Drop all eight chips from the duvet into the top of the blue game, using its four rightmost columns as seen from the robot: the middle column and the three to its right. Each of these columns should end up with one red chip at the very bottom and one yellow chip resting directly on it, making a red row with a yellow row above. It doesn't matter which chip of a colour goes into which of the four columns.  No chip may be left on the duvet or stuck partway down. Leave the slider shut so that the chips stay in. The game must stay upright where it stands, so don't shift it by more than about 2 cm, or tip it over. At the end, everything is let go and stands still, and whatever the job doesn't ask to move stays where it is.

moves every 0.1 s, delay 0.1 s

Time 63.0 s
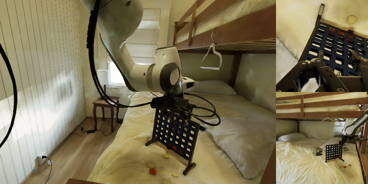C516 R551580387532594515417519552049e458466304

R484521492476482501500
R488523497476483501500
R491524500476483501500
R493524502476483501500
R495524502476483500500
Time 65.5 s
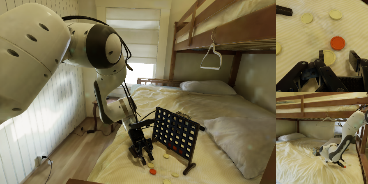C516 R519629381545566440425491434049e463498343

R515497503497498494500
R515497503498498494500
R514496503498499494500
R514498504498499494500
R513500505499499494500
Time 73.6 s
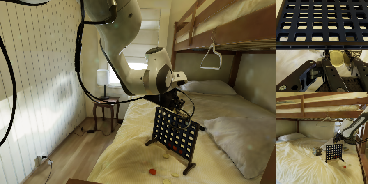C516 R553572410544582536436500577030e459468309

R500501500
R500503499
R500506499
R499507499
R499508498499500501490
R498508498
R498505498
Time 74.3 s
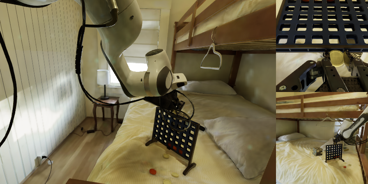C516 R553574410544582536436500577030e460469310

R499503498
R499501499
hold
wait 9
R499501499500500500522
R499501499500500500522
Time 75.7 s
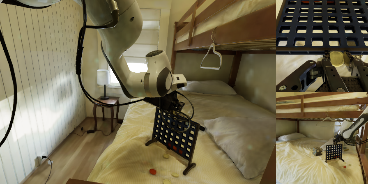C516 R553575409543583536436500577030e460469310

R499500499500500500522
R500499499500500500514
R496494496498498501505
R491489492495497501500
R484488485490492502500
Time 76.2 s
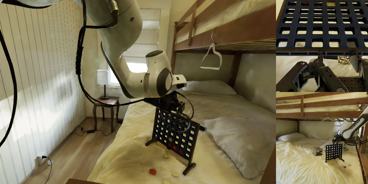C516 R553575409543583535436501577052e460469310

R478487478485488503500
R474492473481485504500
R473498470479483505500
R475506471478481505500
R478512472478481505500
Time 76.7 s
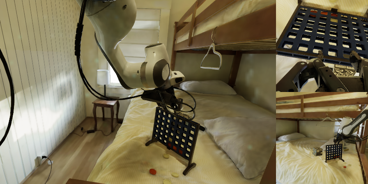C516 R546574403536590524425512566052e456466307

R481517475478480505500
R485520478478480505500
R490520481478480505500
R495522485478480504500
R498524488477480504500
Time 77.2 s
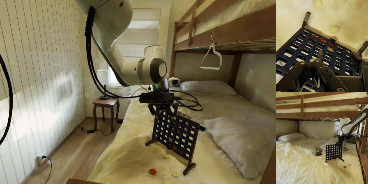C516 R537582393525597506412521542052e456466307

R500527491477480504500
R500528493477480504500
R501528494477480504500
R500528494477480504500
R500527495477480504500
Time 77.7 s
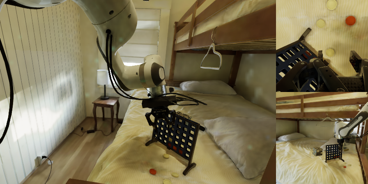C516 R534592387521596484404523515052e459470313

R499527495477480504500
R498526495477480504500
R498526495477480505500
R497525494476480505500
R497525494476480504500
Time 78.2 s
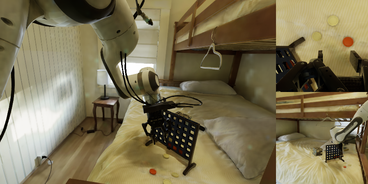C516 R530602382522590463403517486052e463477322

R496525494477481504500
R495525495477481504500
R495525495477481505500
R496525495477481505500
R496526495477481505500
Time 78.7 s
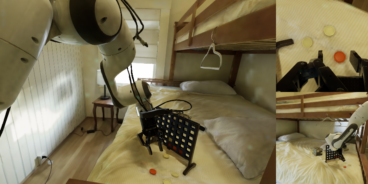C516 R526612377527578444408504460052e464485331

R498526495478481504500
R499526496478482504500
R501524497481485503500
R503522498484487503500
R505514501489491502500
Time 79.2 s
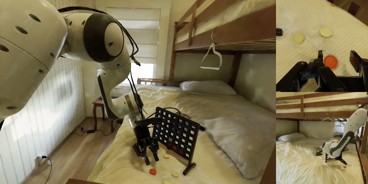C516 R523623373537565433419487443052e464494340

R508510502492494501500
R509508502494496501500
R509504503496497501500
R508506502496497500500
R508506502497498500500
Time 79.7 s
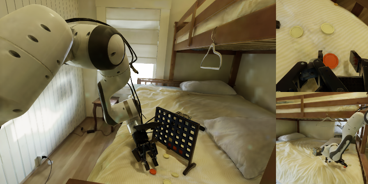C516 R523627371539561431422482440052e465499343

R507505503498498500500
R506507503
R506508504
R506509505
R506510505
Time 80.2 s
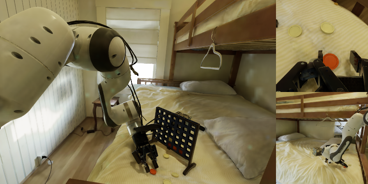C516 R523629370539560430423481440052e465500343

R506509506
R506507506
R506505507
R507504508
R507503508
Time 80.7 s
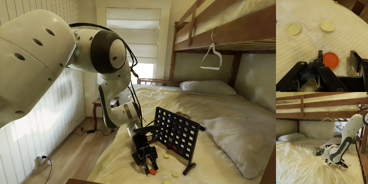C516 R523631369539559430423480440052e466501344

R506503507
R505504506
R503503504
R502502502
hold
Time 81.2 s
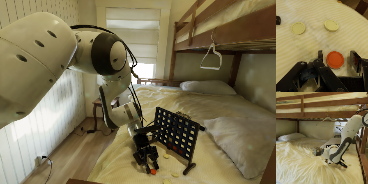C516 R524632371540559430423481439052e466502345

hold
hold
hold
R499499500499500500460
R499499500500500500460
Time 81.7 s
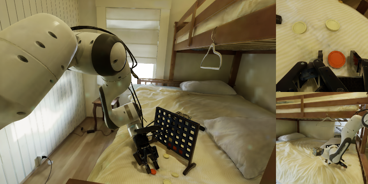C516 R524632371541559431423481439050e466503345

R499499500500500500460
R499499499500500500461
R499499499499500500470
R499499499499500500470
R499499499500500500470
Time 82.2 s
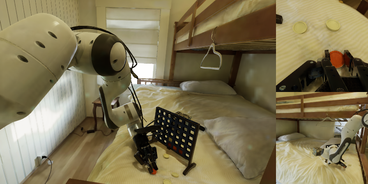C516 R524632372541559431424481438030e466502345

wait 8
R499491500502502500490
R499483502504504499490
R502473504510509498490
R504465505515513498490
R508462503520517497490
R511462502523519497490
R513465499525521497490
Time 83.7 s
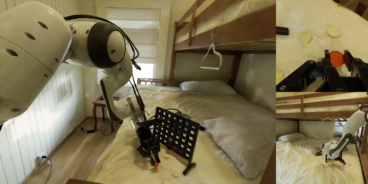C516 R527623375537566434418490444030e465496341

R513468499525521497490
R513470499525521497490
R513470500525521496490
R513471500525521496490
R513470500525521496490
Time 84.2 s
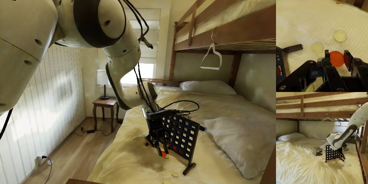C516 R535611376527581448407508464030e467485330

R513470500525521496490
R513469500525521496490
R513469500525521496490
R512468500525521496490
R512468500525521496490
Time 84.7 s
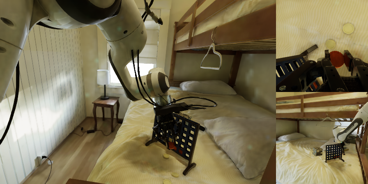C516 R543600377522592467403521491030e465476319

R511467500525520496490
R511467501524520496490
R511466501524521496490
R511466501524521497490
R512466501524521497490
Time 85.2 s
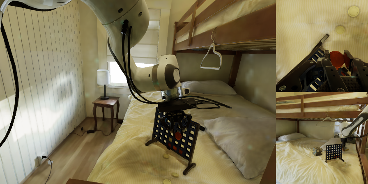C516 R550588379523597490405525520030e462470309

R513466501524521496490
R513466502524521496490
R513467504524520496490
R514468505524520496490
R517470507524520497490
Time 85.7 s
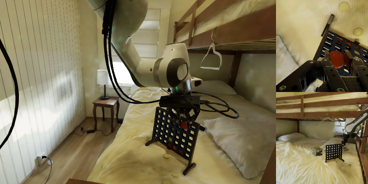C516 R557577381529595512414520547030e458466303

R519473509524521497490
R522479511522520497490
R521486512520518497490
R517492510515514498490
R515501509512511499490
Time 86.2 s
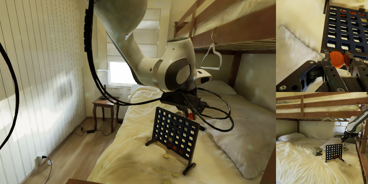C516 R564568386539588529428509568030e457465301

R514506508510509500490
R513510508509508500490
R513510508508507500490
R510508506506506500490
R508508505505505500490
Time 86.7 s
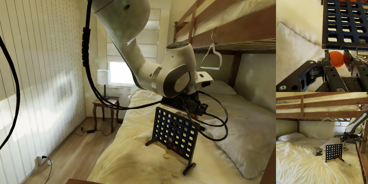C516 R567569388543584534433504575030e459466302

R507507505504504500490
R507508505504504501490
R506509504504504501490
R506507504504504501490
R505504504503503501490
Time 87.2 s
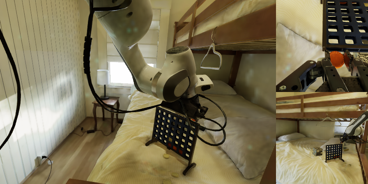C516 R568572388544583535435502576030e461467304

R504502504503503501490
R504501504503503501490
R504500504503503500490
R504500504503502500490
R504501503
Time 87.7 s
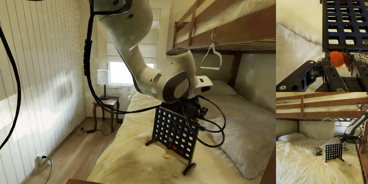C516 R569572389544582535436501577030e461468304

R503502502
R503501501
R503500501
R502499501
R502498501
